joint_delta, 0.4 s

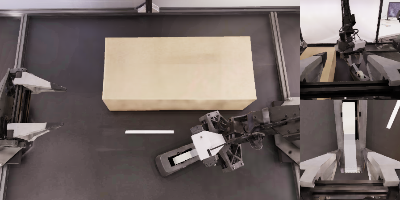R joints 5 -7 52 16 22 -29, -49 -153 65, -15 40 -90, 93 36 0, 39. L joints 0 -56 68 1 -15 0, -1 172 323, -1 -100 5, -100 1 0, 61. Camera -135 -5 815, 28 1 -96, -1 -100 -1

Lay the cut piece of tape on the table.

R506498504504495494497
